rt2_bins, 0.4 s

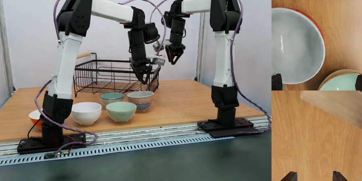R 338 -222 199, 23 3 -97, 97 -1 23, 32. L 186 -36 153, 4 -17 -98, -100 2 -4, 65. Camera -742 226 371, 94 -24 -26, -24 -97 0

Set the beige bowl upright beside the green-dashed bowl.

0 128 128 128 128 128 128 165 126 122 93 134 130 127 83
